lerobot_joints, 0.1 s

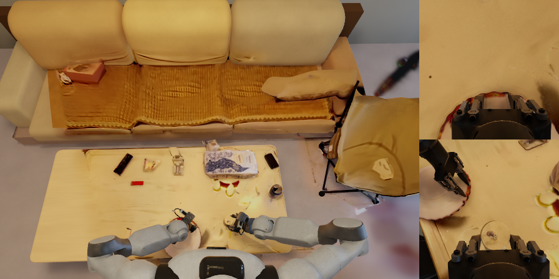R joints -10 35 -82 109 54 -21 9, 283 -90 149, 24 44 -86, 89 -46 1, 50. L joints 41 -49 52 -90 -61 31 -28, 289 115 27, 26 -20 -95, -62 -79 -1, 44. Camera 66 31 1598, 44 -1 -90, 1 -100 1
{"right_j1.pos": -10.1, "right_j2.pos": 35.5, "right_j3.pos": -82.4, "right_j4.pos": 109.0, "right_j5.pos": 54.4, "right_j6.pos": -21.2, "right_j7.pos": 9.2, "right_grip.pos": 56, "left_j1.pos": 40.9, "left_j2.pos": -48.6, "left_j3.pos": 52.1, "left_j4.pos": -90.3, "left_j5.pos": -60.8, "left_j6.pos": 30.9, "left_j7.pos": -28.1, "left_grip.pos": 49}

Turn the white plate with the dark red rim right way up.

{"right_j1.pos": -10.1, "right_j2.pos": 35.5, "right_j3.pos": -82.4, "right_j4.pos": 109.0, "right_j5.pos": 54.4, "right_j6.pos": -21.2, "right_j7.pos": 9.2, "right_grip.pos": 44, "left_j1.pos": 42.5, "left_j2.pos": -45.4, "left_j3.pos": 53.7, "left_j4.pos": -92.5, "left_j5.pos": -60.1, "left_j6.pos": 28.8, "left_j7.pos": -28.3, "left_grip.pos": 48}
